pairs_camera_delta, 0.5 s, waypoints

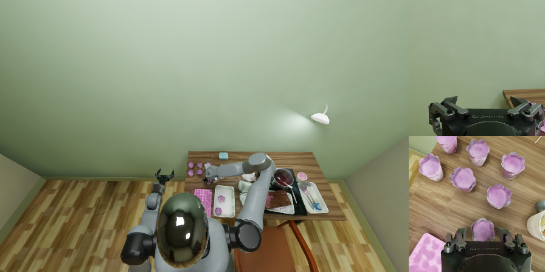R 33 377 1323, -8 44 89, 92 -31 23, 62. L -297 263 1263, 9 -54 84, 100 6 -7, 102. Camera 1289, -3 -65 -76

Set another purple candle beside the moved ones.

R: position x=+48 y=+18 z=-90 rotation rx=+1.6 ry=-6.9 rz=-6.9 grip=+1
